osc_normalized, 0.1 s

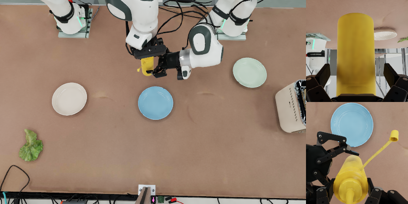R 381 -9 290, -1 -1 -100, 24 -97 1, 62. L 381 -9 214, -9 -90 -42, 99 -11 0, 88. Camera 861 29 1058, -32 -1 -95, -2 100 0

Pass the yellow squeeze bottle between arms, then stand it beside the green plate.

[0.003, 0.014, -0.001, 0.014, 0.000, 0.001, 0.49, 0.002, -0.006, -0.003, 0.000, 0.000, 0.000, -1.00]
